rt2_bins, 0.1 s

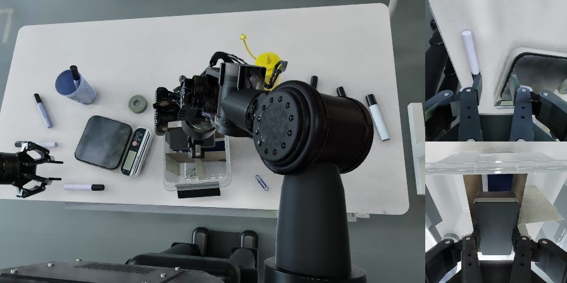R 350 -14 137, -4 34 -94, -99 -10 0, 46. L 261 357 97, 13 -37 -92, 99 -1 14, 40. Camera 161 -193 851, 24 17 -95, 7 -98 -16

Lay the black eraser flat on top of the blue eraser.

0 128 128 128 128 128 128 181 125 129 123 126 131 130 142
